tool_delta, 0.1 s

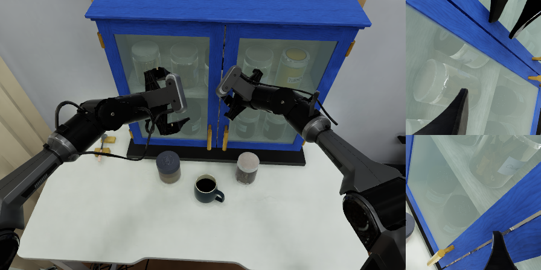R 69 520 567, -51 47 72, 55 -47 69, 41. L -56 475 487, 58 47 66, 24 68 -69, 99. Camera 965, 0 79 62, 100 0 0

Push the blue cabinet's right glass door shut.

R497509498497499500499 L500500500500500500501
